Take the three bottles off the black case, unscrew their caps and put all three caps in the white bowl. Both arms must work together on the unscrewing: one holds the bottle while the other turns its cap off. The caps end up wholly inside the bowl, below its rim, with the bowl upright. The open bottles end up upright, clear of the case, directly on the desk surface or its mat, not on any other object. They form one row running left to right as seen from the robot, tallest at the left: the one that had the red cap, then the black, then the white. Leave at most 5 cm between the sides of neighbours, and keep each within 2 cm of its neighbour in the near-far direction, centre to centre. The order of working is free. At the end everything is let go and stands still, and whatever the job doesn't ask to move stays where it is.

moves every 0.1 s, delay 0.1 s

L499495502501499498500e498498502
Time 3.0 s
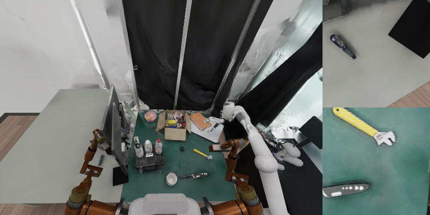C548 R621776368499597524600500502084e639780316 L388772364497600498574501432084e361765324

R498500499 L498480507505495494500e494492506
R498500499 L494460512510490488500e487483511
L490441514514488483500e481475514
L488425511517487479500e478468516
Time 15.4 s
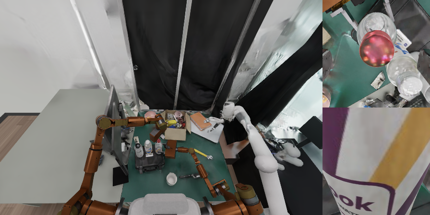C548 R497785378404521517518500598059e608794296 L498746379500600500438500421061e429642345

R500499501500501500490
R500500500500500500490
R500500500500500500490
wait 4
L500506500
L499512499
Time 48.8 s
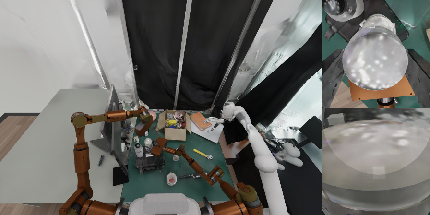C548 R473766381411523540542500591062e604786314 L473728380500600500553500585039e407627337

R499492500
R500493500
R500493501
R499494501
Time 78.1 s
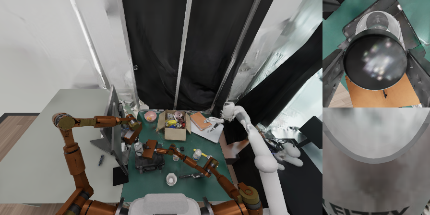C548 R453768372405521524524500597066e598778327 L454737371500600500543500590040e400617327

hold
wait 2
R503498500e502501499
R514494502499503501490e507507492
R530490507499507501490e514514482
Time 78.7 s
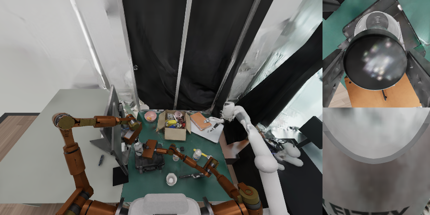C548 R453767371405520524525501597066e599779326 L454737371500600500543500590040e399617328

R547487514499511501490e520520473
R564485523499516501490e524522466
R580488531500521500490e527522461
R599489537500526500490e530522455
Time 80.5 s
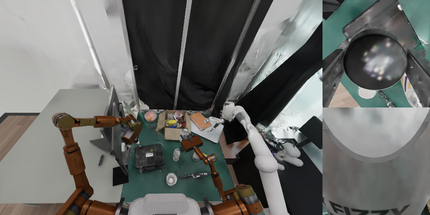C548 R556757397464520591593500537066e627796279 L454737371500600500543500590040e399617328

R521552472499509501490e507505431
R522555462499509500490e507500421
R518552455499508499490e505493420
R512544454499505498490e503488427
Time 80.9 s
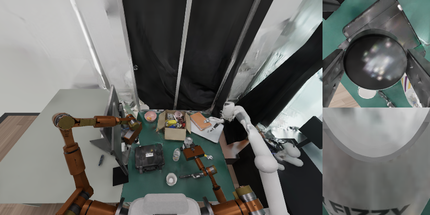C548 R565778383476521595597502524066e629795254 L454737371500600500543500590040e399617328

R506532460e502487441
R503519474e501490463
R502507490e500496485
R501501498
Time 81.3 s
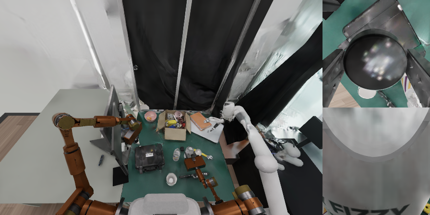C548 R566787371477522595597500523066e630792235 L454737371500600500543500590040e399617328

hold
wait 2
R501510504501501500490e494500497
R502534511e490500496
R501552513e488501497
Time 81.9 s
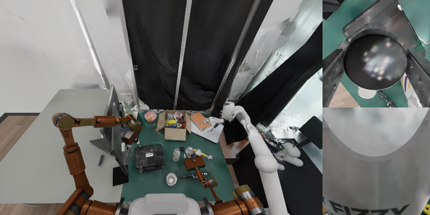C548 R566793374477520595597500523066e628792234 L454737371500600500543500590040e399617328

R500544508e491501498
R499519502e496500499
R500503500
hold
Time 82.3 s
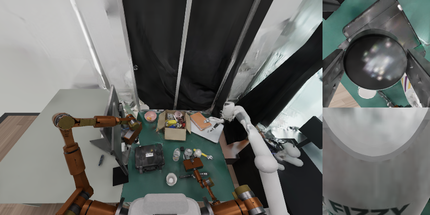C548 R567804376478521595597500523066e626792233 L454737371500600500543500590040e399617328

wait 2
R499502500
R499504501
R500505501
R501504500
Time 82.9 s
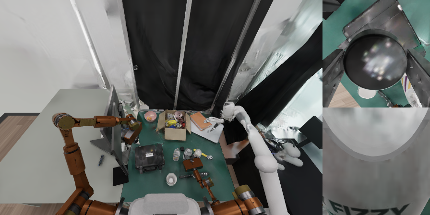C548 R566806376478520595597500523066e625792233 L454737371500600500543500590040e399617328

R500504500
R500504500
R500503500
R500503500
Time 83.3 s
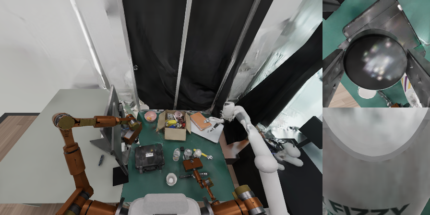C548 R566807376478520595597500523066e625792233 L454737371500600500543500590040e399617328

R500503500
R500503500
R500502500
R500502500
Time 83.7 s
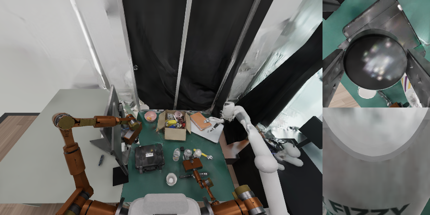C548 R566808376478520595597500523066e624792232 L454737371500600500543500590040e399617328

R500502501
R500503500
R500503500
R500502500
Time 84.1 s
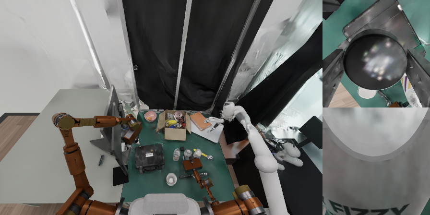C548 R566809376478520595597500523066e624792232 L454737371500600500543500590040e399617328

R501502500
R500503500
R500502500
hold
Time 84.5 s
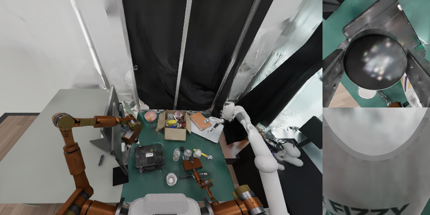C548 R566809376478520595597500523066e623792232 L454737371500600500543500590040e399617328

hold
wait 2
R500501500500500500516
R500501500500500500516
R500500500500500500505
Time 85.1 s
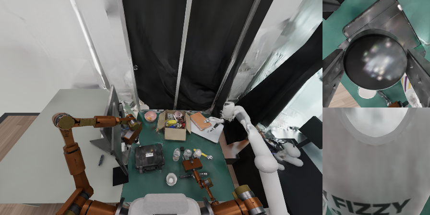C548 R566809376478520595597500523082e623792232 L454737371500600500543500590040e399617328

hold
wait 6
R504497486e506495488
R511487456e518481460
R515478434e525469441
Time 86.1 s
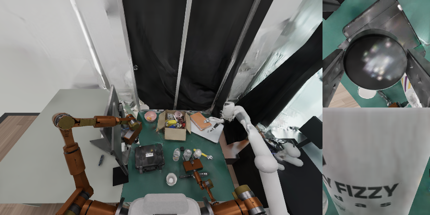C548 R568806368478519596597501523081e626789226 L454737371500600500543500590040e399617328

R511480444e520471451
R505492476e508486479
R501499495
hold
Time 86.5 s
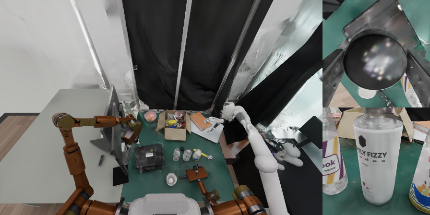C548 R570801354477519595597501523081e631781212 L454737371500600500543500590040e400617328

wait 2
L501502501501502500490e503500501
L506507503502508502490e510502503
L512513507504516504490e521506507
L518520509505524505490e530509509
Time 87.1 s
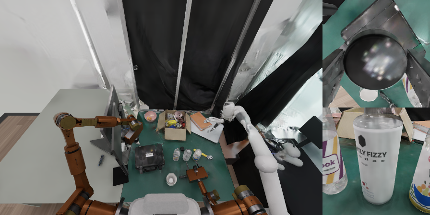C548 R570801354477519595597501523081e631781212 L456740372497600503554499584040e404619329

L525527508505531507490e539513510
L533534506506537508490e547518512
L541541501505543508490e551523511
L547545494503547509490e554527510
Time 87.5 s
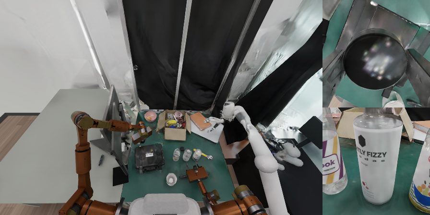C548 R570801354477519595597501523081e631781212 L470753376492599515590501543040e422626334

L554551485502550509490e557533508
L557554474501552508490e556536505
L560558462499554507490e555539502
L557557452498552505490e551540499
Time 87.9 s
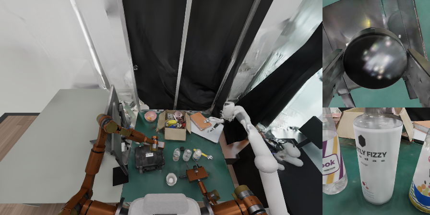C548 R570801354477519595597501523081e631781212 L494775366495597523593512466040e445640336

L555557442497551504490e548541496
L549553435496548503490e544541493
L541546435495542502490e537537491
L535540436495538501490e532534490
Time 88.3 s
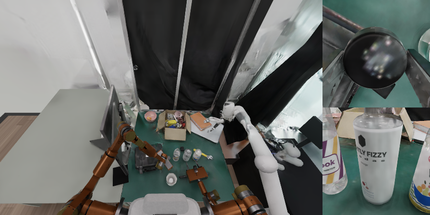C548 R570801354477519595597501523081e631781212 L516797341506598517547512412040e463655334

L526532443496530500490e525528491
L517523456497522499490e517520493
L509512475498512499490e509511496
L503504491499505500490e504504498
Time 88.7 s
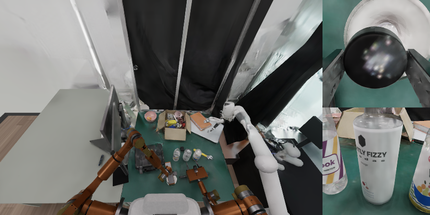C548 R570801354477519595597501523081e631781212 L525807322512599509515507401040e471665332

L500501498
hold
hold
hold
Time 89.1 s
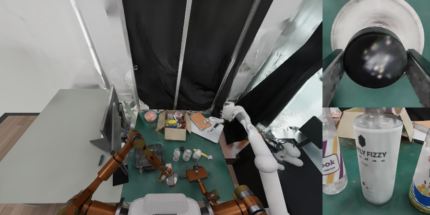C548 R570801354477519595597501523081e631781212 L525807322512599509513507401040e472668332

L502514502498500498490e500513505
L504542502494501495490e500537515
L502548500492501495490e499542515
L498526498495501498490e499523508
L499506499
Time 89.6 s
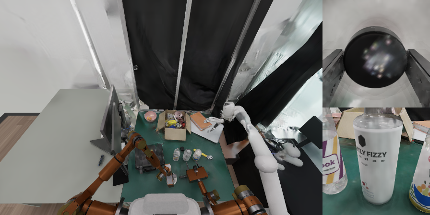C548 R570801354477519595597501523081e631781212 L525822323517599501513499401040e471677336

hold
hold
hold
hold
L500500500500500500514
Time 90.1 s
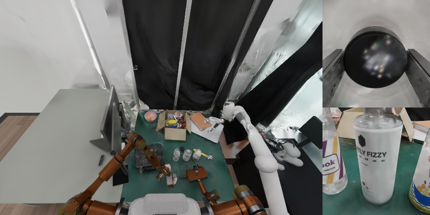C548 R570801354477519595597501523081e631781212 L526822323517598501512499401040e471678336

L500500500500500500506
hold
hold
hold
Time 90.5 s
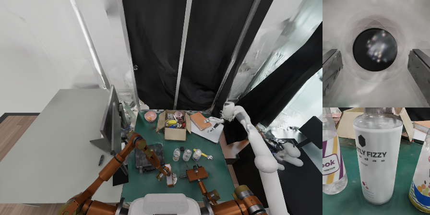C548 R570801354477519595597501523081e631781212 L526822323517598501512499401047e471677336

hold
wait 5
L502480500499498498500e493483501
L505434496496495494500e474447506
L507399490494494490500e457422505
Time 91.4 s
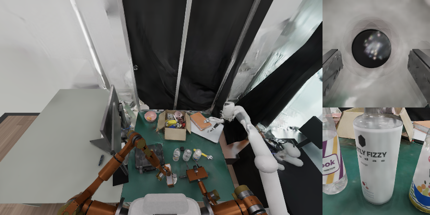C548 R570801354477519595597501523081e631781212 L527810321521598498515495401047e467670336

L505414489496496490500e461435500
L502461495498499495500e482470498
L500492500
hold
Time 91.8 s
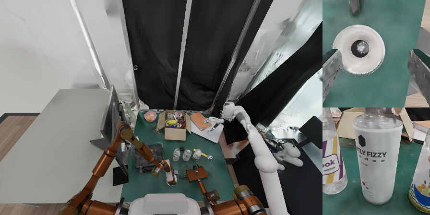C548 R570801354477519595597501523081e631781212 L528788318530595495517489402047e457652337

hold
hold
hold
hold
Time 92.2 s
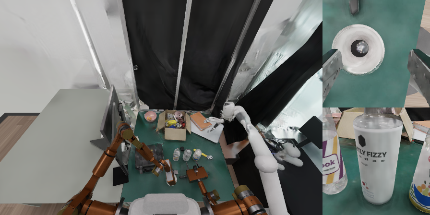C548 R570801354477519595597501523081e631781212 L528788318530595495517489402047e457652337

hold
hold
hold
hold
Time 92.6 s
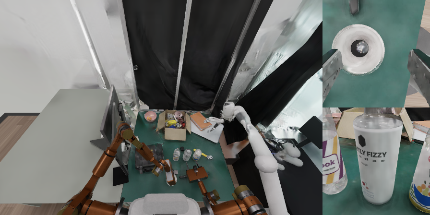C548 R570801354477519595597501523081e631781212 L528788318530595495517489402047e457652337

hold
hold
hold
hold
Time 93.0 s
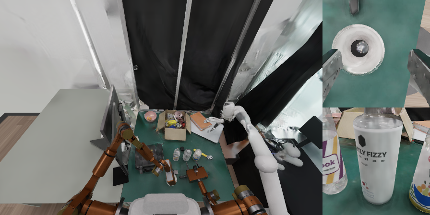C548 R570801354477519595597501523081e631781212 L528788318530595495517489402047e457652337

done
